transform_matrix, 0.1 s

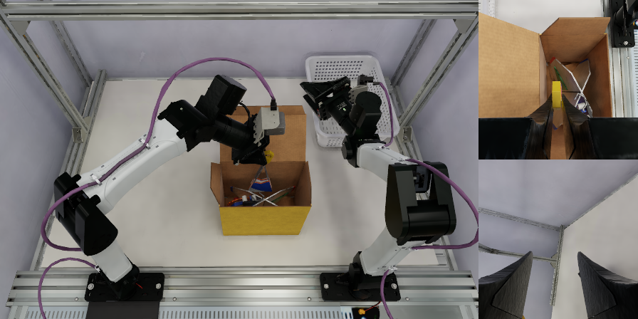R 473 -181 254, 89 45 -2, 13 -31 -94, 56. L 243 -54 273, -3 -81 -58, -100 0 4, 8. Camera -167 1 954, 51 1 -86, 0 -100 -1
right matrix: 0.431 0.132 0.893 0.473 -0.838 -0.308 0.450 -0.181 0.334 -0.942 -0.022 0.254; gripper: 0.056
left matrix: 0.034 -0.999 -0.027 0.243 -0.581 0.003 -0.814 -0.054 0.813 0.044 -0.581 0.273; gripper: 0.008

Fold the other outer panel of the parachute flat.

right matrix: 0.432 0.134 0.892 0.473 -0.838 -0.307 0.452 -0.181 0.334 -0.942 -0.020 0.254
left matrix: 0.013 -1.000 -0.002 0.246 -0.627 -0.007 -0.779 -0.060 0.779 0.011 -0.627 0.237; gripper: 0.000
